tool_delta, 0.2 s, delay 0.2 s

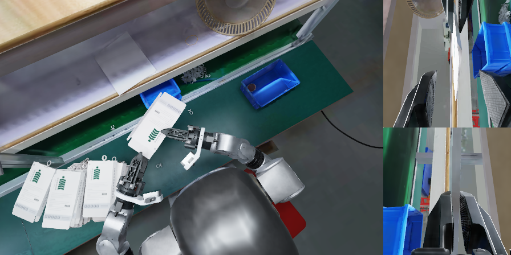R -74 490 99, -98 1 21, -1 -100 1, 7. L -129 489 29, 31 0 95, 0 100 0, 41. Camera 717, 0 97 22, 100 0 0

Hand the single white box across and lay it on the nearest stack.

R500500500500500500493 L502502536499500500499
